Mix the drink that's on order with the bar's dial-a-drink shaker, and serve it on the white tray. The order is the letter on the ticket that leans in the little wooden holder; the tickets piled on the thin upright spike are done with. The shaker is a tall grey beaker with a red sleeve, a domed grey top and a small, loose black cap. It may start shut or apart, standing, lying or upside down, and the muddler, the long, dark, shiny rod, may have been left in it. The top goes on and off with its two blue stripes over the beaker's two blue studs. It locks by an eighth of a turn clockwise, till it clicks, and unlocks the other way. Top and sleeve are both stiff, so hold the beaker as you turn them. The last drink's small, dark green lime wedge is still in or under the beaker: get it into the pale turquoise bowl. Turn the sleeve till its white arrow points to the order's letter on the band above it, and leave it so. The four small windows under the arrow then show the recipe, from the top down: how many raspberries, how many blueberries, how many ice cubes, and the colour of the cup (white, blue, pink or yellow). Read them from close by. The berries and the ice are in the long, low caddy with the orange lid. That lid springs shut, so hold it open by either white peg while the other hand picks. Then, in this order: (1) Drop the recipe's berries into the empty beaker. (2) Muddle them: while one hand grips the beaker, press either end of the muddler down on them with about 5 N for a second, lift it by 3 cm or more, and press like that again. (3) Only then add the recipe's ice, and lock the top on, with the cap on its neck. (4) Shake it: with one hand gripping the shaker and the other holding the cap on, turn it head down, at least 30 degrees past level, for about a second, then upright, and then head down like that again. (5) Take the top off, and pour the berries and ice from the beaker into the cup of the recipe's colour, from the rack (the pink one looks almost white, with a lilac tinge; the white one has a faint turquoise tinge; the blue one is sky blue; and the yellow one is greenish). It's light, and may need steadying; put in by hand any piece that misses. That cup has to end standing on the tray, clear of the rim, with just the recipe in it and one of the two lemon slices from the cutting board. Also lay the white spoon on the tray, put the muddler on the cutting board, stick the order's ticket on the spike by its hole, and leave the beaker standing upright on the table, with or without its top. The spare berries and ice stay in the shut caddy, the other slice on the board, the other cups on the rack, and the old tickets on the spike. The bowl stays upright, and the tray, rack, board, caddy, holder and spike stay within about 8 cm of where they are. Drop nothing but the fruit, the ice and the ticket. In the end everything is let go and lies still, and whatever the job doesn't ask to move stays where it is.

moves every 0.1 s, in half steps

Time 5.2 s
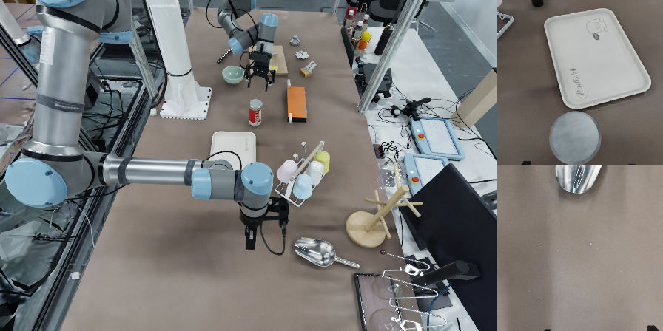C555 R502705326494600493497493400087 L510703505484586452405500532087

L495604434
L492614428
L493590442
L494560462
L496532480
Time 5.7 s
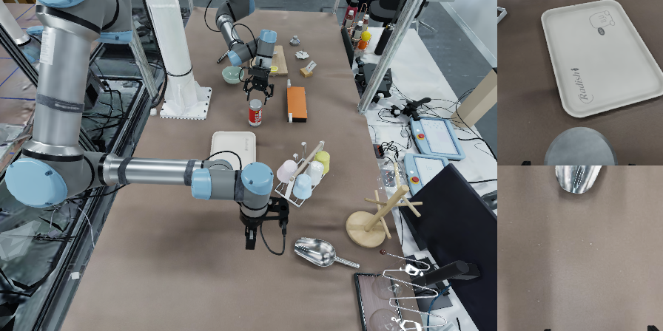C555 R502705326494600493497493400087 L509716497484586452405500532087

L499516490
L500508496
L502504498
hold
hold
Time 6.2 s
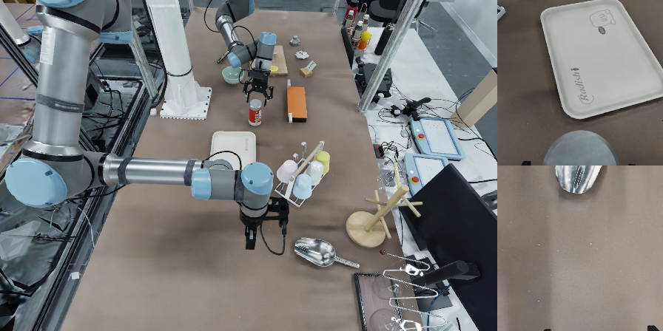C555 R502705326494600493497493400087 L509718496484586452405500532087

L502500500500500498460
L500500500500500498460
L500500500500500498460
hold
L500500502500500500460
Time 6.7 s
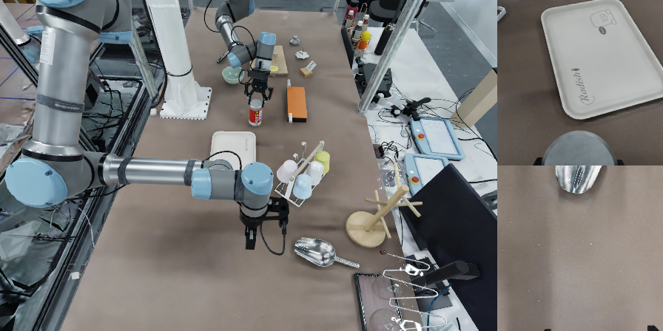C555 R502705326494600493497493400087 L509718496484587452405500532068

L500500502500500500460
L500500502500500500460
L500500502500500500460
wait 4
L500478502
L500458500
L502424500
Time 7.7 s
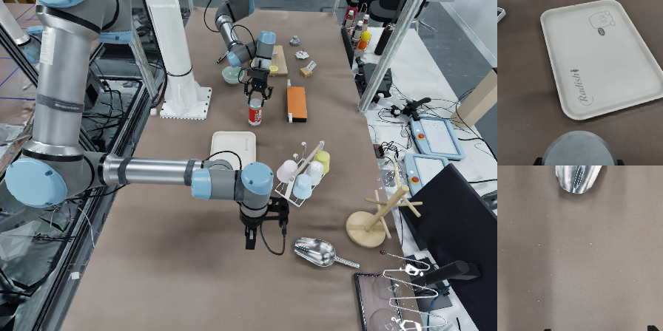C555 R502705326494600493497493400087 L509716496484587452405500532068

L504398502
L504378502
L504364500
L504390498
L502422498
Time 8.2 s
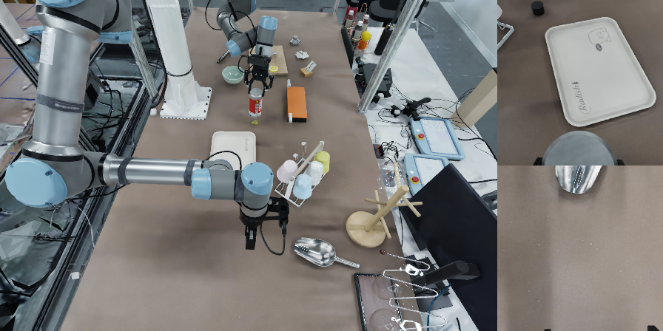C555 R502705326494600493497493400087 L509700496484587453405500532068

L502454498
L502474498
L504486498
L504490498
L504494498
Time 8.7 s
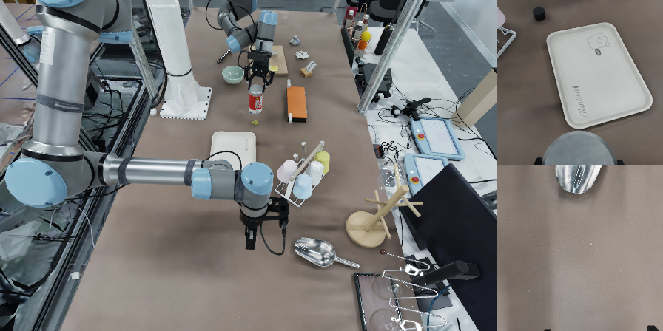C555 R502705326494600493497493400087 L509696496484587453405500532068

L502496498
L502496498
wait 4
L504500502498502496490
L511508507495508489490
L520516516487516477490
L532526531482526462490
L541530544474536447490
